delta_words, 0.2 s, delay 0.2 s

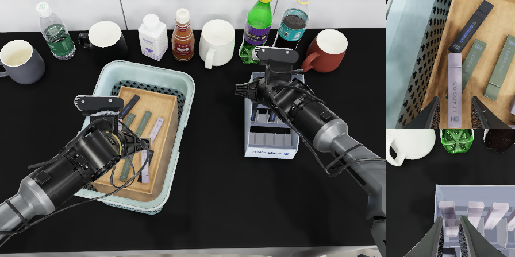R 160 716 421, -6 79 61, 100 9 -2, 13. L -145 696 280, -3 89 45, 100 1 5, 28. Camera 856, 1 91 41, 100 -1 0

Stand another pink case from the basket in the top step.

R near 1 open 15 L left 1 close 21
